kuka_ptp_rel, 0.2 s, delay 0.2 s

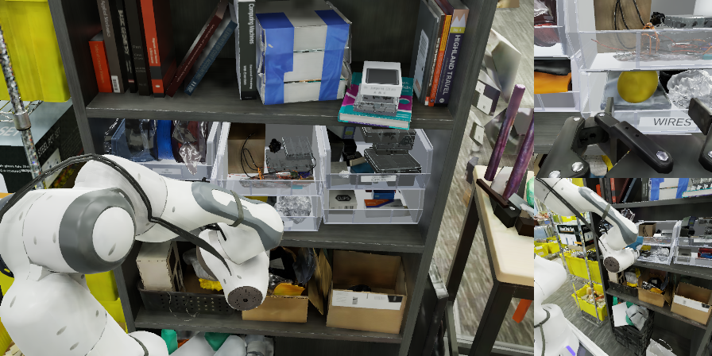R joints -73 -19 57 -153 148 126 34, 571 -92 497, 98 12 -18, 12 -99 -4, 85. Camera -408 -273 1285, 82 12 -56, 15 -99 0

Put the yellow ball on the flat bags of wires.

PTP_REL {A1 -0.03, A2 -0.16, A3 0.09, A4 0.00, A5 0.03, A6 0.02, A7 0.15}
GRIP(84.8)
